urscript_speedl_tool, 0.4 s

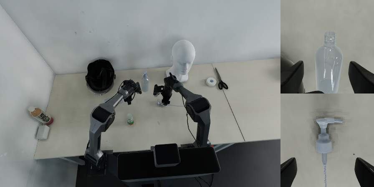R 158 964 537, -1 100 0, 21 1 98, 79. L -128 930 553, -28 92 27, 21 33 -92, 61. Camera 1050, -2 85 52, 100 2 0

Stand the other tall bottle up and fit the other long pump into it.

speedl(in_tool([0.002, -0.003, 0.026, 0.00, 0.00, -0.02]), a=5) # right
rq_move(65) # right
speedl(in_tool([-0.004, 0.005, 0.034, -0.03, -0.04, 0.00]), a=5) # left
rq_move(0) # left
